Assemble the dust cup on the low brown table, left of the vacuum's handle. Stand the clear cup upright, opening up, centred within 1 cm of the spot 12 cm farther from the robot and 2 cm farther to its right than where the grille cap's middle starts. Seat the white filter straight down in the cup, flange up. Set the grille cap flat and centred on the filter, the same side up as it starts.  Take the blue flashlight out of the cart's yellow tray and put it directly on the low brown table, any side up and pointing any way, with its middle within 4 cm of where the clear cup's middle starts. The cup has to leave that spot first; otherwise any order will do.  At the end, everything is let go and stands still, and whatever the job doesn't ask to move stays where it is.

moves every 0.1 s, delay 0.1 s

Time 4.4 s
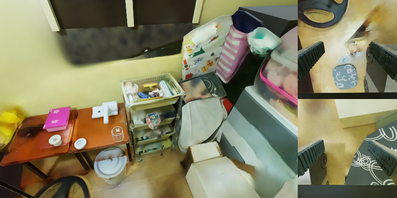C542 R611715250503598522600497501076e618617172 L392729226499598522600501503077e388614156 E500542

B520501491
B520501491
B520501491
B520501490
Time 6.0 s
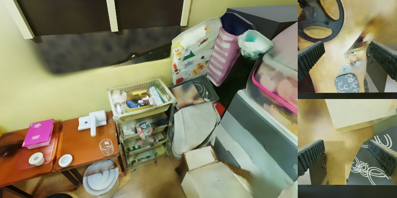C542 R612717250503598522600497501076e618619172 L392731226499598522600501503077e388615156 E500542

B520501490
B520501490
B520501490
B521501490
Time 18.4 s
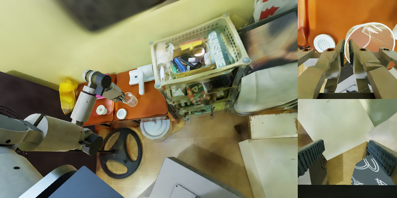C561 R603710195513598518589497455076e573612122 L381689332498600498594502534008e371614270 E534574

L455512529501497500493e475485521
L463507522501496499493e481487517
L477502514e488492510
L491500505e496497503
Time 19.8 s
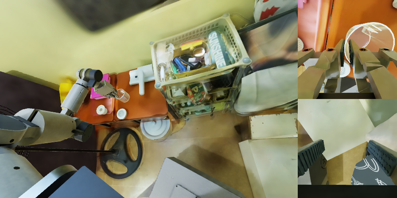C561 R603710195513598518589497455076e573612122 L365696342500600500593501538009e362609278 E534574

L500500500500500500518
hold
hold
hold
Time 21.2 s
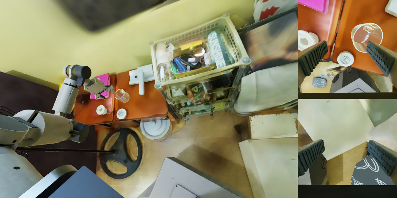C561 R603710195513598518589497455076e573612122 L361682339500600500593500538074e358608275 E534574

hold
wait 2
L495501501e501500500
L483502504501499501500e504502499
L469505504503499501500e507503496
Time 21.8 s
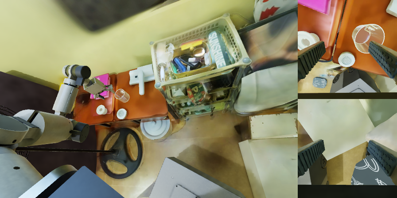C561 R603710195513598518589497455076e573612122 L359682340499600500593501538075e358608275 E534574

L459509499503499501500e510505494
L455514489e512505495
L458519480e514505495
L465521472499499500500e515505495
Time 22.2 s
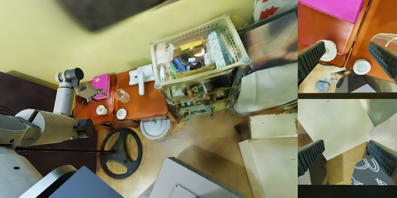C561 R603710195513598518589497455076e573612122 L340687337497600503592501538075e363610273 E534574

L475521468497500499500e513504496
L485519471497501498500e510503498
L493512482e506502498
L498505493e502501499
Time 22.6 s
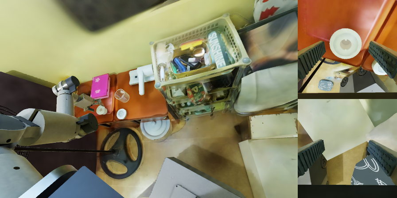C561 R603710195513598518589497455076e573612122 L331696324499600500593501538075e368612272 E534574

hold
hold
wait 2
L500506500
L500512500
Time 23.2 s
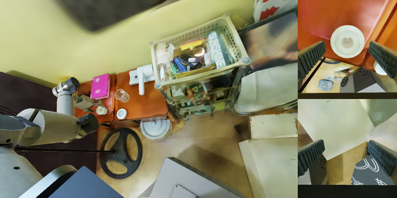C561 R603710195513598518589497455076e573612122 L331697323499600500593501538075e369612271 E534574

L500508499
L500507499
L500509500
L500505500500500500474
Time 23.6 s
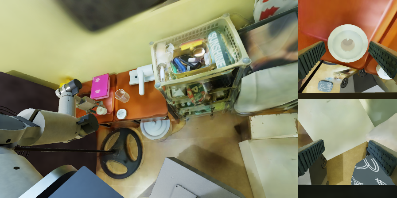C561 R603710195513598518589497455076e573612122 L331701323499600500593501538075e368612271 E534574

L500501501500500500474
L500500501500500500480
L501500500500500500487
L501500500500499500487
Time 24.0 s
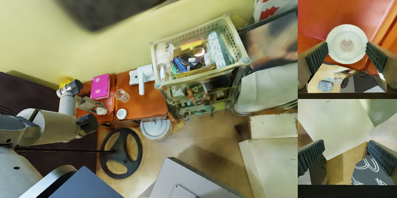C561 R603710195513598518589497455076e573612122 L330702323499600500593501537062e368612272 E534574

L500500500500499499487
L504496502
L507491503
L520482508
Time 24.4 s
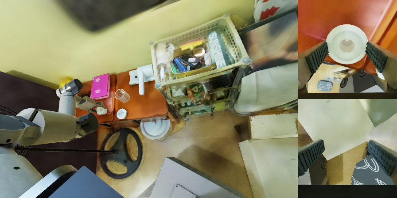C561 R603710195513598518589497455076e573612122 L332700324500600500592500538062e370612272 E534574

L532475512
L536475515
L537474515
L537475515
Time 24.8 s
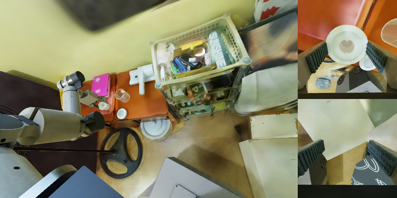C561 R603710195513598518589497455076e573612122 L346689329499600500592501538062e379613274 E534574

L538476515
L537476515
L538476516
L522486509
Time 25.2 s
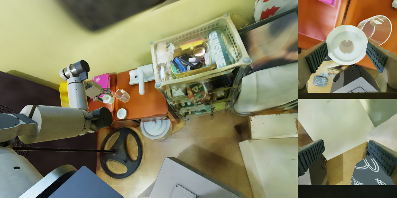C561 R603710195513598518589497455076e573612122 L360680335499600500592501538062e387612278 E534574

L506496503
hold
hold
hold
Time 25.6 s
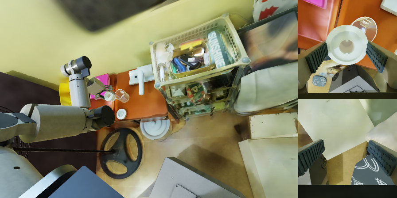C561 R603710195513598518589497455076e573612122 L364677336500600500592500538062e390611279 E534574

L504500504
L508501508
L510501509
L511501509
L511501509
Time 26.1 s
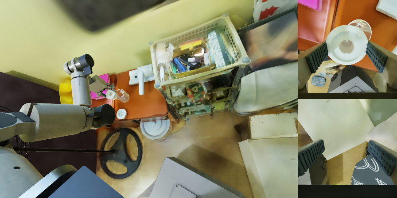C561 R603710195513598518589497455076e573612122 L368678340500600500592500538062e391610282 E534574

L507500506
L506502506
L507505507e494500502
L506508505e492501500
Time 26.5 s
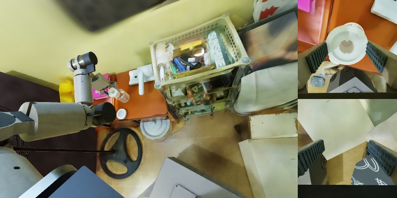C561 R603710195513598518589497455076e573612122 L371679343500600500592500538062e392609283 E534574

L503511503
L502512501
L500513500
L499514500
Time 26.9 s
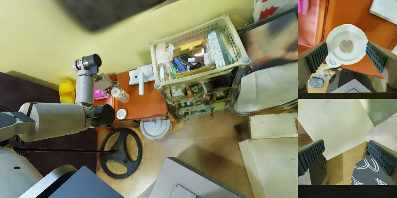C561 R603710195513598518589497455076e573612122 L372684344500600500592500538062e390610283 E534574

L499513499
L500513499
L500513500
L500507500
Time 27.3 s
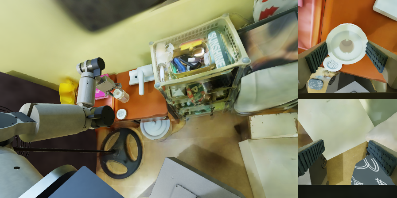C561 R603710195513598518589497455076e573612122 L372690344500600500592500538062e389610282 E534574

L499503499e493501498
L499503500e493501498
L499502500500500501514
L500500500500500501514
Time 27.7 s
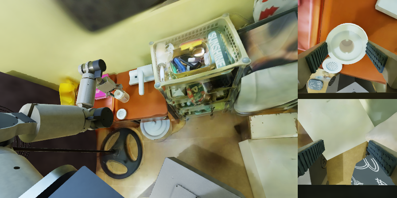C561 R603710195513598518589497455076e573612122 L372691344499600500592501538064e388611282 E534574

L500500500500500500511
hold
hold
hold
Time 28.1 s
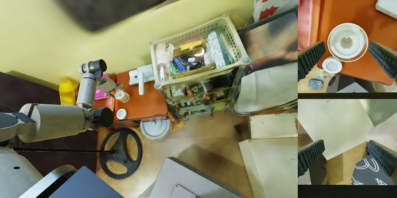C561 R603710195513598518589497455076e573612122 L372692344499600500592501538075e388611282 E534574

hold
L500494500
L500488500
L499483488
L497480476
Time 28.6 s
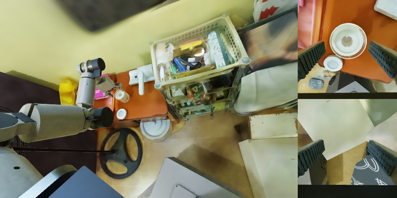C561 R603710195513598518589497455076e573612122 L372688343499600500592501538075e388611281 E534574

L497481472
L497482472
L498490484
L500498497
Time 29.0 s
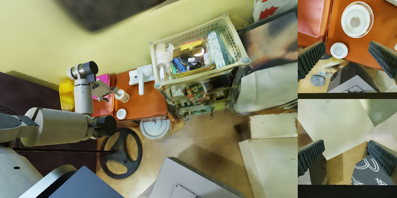C561 R603710195512598518589497455076e573612122 L371680332499600500592501538075e391614273 E534574

hold
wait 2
L499508498e499501497
L497526491e498504487
L494544480e496507476
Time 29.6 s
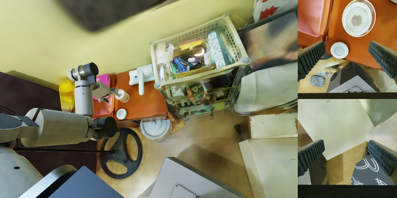C561 R603710195513598518589497455076e573612122 L370683331499600501592501538075e391615270 E534574

L491552471e495507472
L491547470e496506474
L493530477e497503483
L497511490e499501493
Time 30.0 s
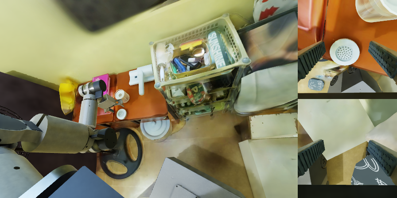C561 R603710195513598518589497455076e573612122 L367704320499600500592501538075e389618260 E534574

L500502498
hold
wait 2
L500506500
L500512500
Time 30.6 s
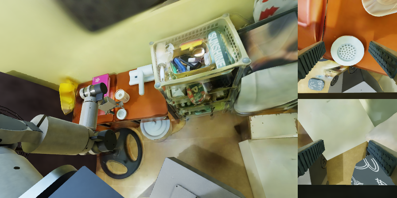C561 R603710195513598518589497455076e573612122 L367705319499600500592501538075e389618259 E534574

L500507499
L500505499
L500508499
L502507495
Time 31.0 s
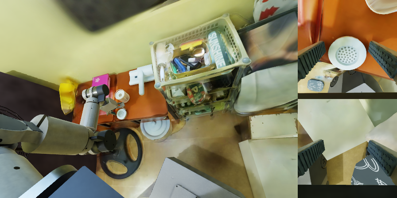C561 R603710195513598518589497455076e573612122 L367708319499600500592501538075e389618259 E534574

L503505492
L504503490
L505501488
L503501492
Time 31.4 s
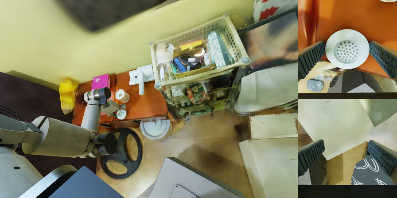C561 R603710195513598518589497455076e573612122 L369710315499600500592501538075e390618256 E534574

L500501498500501500482
L500500500500501500482
L500500500500500500486
L500500500500500500486
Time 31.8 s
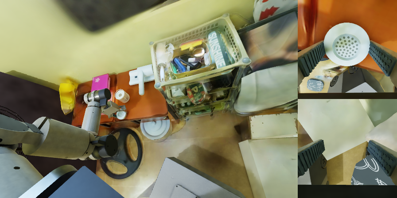C561 R603710195513598518589497455076e573612122 L369710314499600500593501538071e391618254 E534574

L500497500500500500486
L500493500
L500488500
L501474506
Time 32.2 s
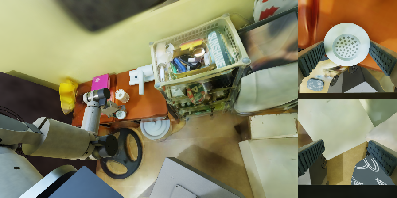C561 R603710195513598518589497455076e573612122 L369708314499600500593501538071e391618255 E534574

L502461512
L503461521
L503463527
L503467532
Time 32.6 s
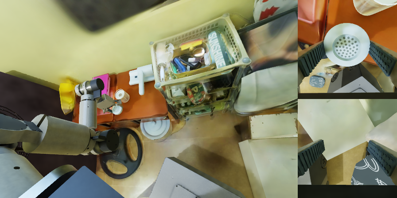C561 R603710195513598518589497455076e573612122 L370693320499600500593501538071e392617260 E534574

L504471536
L503484521
L501496506
L500500500
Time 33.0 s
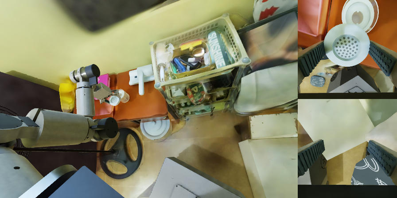C561 R603710195513598518589497455076e573612122 L371683330499600500593501538071e392615271 E534574

hold
L500500506
L501500512
L501500514
L501500514
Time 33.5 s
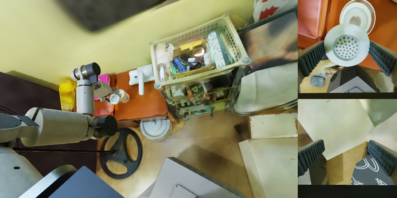C561 R603710195513598518589497455076e573612122 L371684334499600500593501538071e391614273 E534574

L501500514
L501500514
L501500514
L501500511
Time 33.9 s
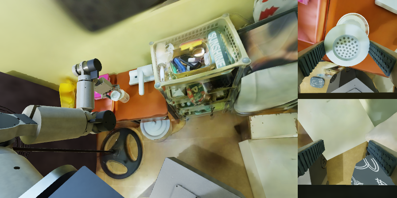C561 R603710195513598518589497455076e573612122 L372684340499600500593501538070e390612278 E534574

L501501508
L501503508
L500506506
L500507504
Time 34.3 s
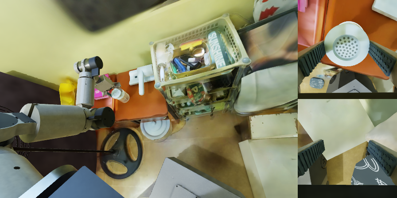C561 R603710195513598518589497455076e573612122 L372685343499600500593501538070e389611281 E534574

L500510502
L500512501
L500512500
L500508500
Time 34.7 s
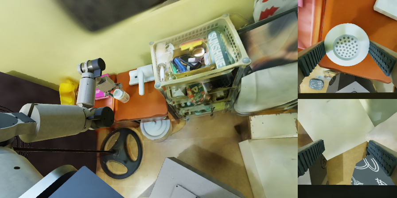C561 R603710195513598518589497455076e573612122 L372691344499600500593501538070e388611282 E534574

L500504500e494501499
L500502500500500500514e494501499
L499500500500500500506
L499500500
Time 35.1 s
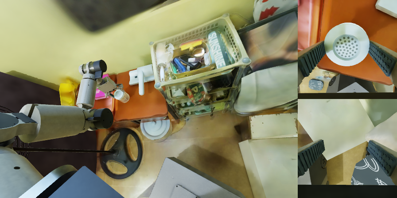C561 R603710195513598518589497455076e573612122 L372692344499600500593501538072e387611281 E534574

hold
hold
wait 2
L500492500
L500485500
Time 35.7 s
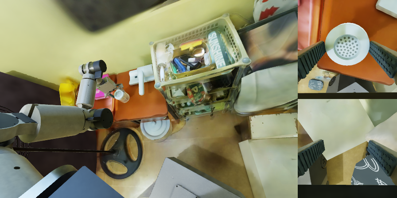C561 R603710195513598518589497455076e573612122 L372691344499600500593501538074e387611281 E534574

L508469502502500500500
L515454503505500501500
L524454505506499500493
L532456505506499500493
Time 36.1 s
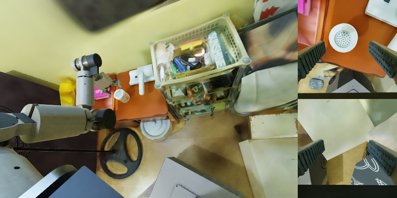C561 R603710195513598518589497455076e573612122 L376676344498600504592500538074e392611281 E534574

L536459505506500500491
L539461505505500500495
L540464506505500500493
L542464506506500500495e523493503
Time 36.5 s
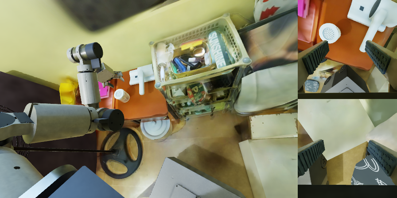C561 R603710195512598518589497455076e573612122 L394656347497599513592498538064e405608282 E534574

L543466506506499500493e521492503
L543466506505500501495
L543467505505500501493
L545467506506500500495
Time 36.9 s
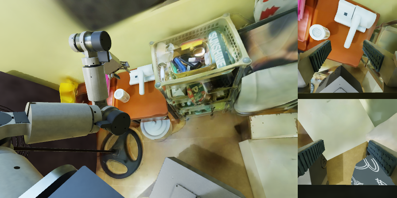C561 R603710195512598518589497455076e573612122 L410643349496598520592496539057e415605283 E534574

L546468506506500500493
L545469505505500500495e518486507
L546470505505500500493e515486509
L544470506506500501495
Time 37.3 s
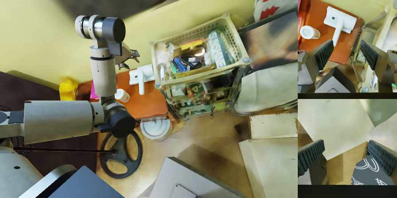C561 R603710195512598518589497455076e573612122 L429630352495596528592493539050e425598285 E534574

L525483503503500500500
L506496501
hold
hold
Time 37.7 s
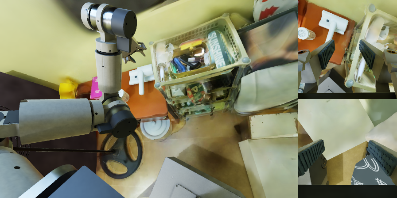C561 R603710195512598518589497455076e573612122 L438624353495595532592492539046e430594286 E534574

hold
L506500500e501499500
L523503500501501499500e504498499
L542506499501502498500e506497498
L555510495500502497500e509495498
L562513490500501497500e510494497
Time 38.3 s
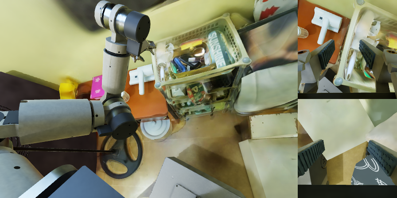C561 R603710195512598518589497455076e573612122 L452626353497595532592490537046e431594286 E534574

L561515484500501497500e510494497
L552514481499501498500e509495497
L540513482498500499500e508495497
L522508489e505497498
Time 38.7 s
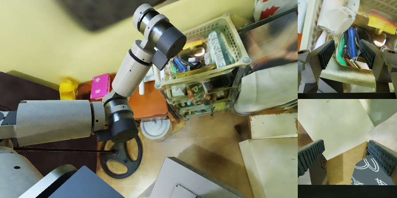C561 R603710195513598518589497455076e573612122 L476632347502595531592486537046e435591285 E534574

L507502496e501500499
hold
hold
hold
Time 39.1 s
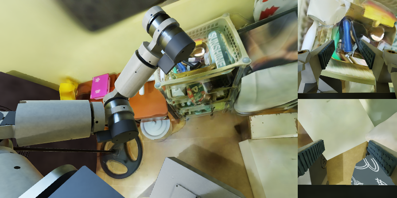C561 R603710195513598518589497455076e573612122 L480634345502595531592486537046e436590285 E534574

hold
L501506501500500499489
L501512503500500499489
L500513503500500500493
L500513503e487504512
L500513503e486504514
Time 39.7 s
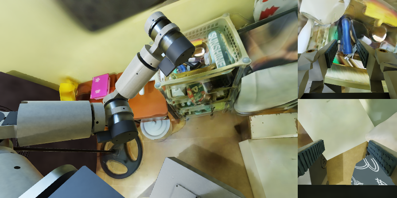C561 R603710195513598518589497455076e573612122 L481638346503595531592485537036e435592285 E534574

L498513505
L500513504500501500500
L500513504
L500513504
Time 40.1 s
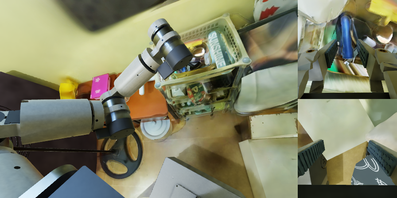C561 R603710195513598518589497455076e573612122 L481644348503595531592485536036e431593288 E534574

L500513504e492500508
L499509503e492500509
L499504503
L500502501500500501464
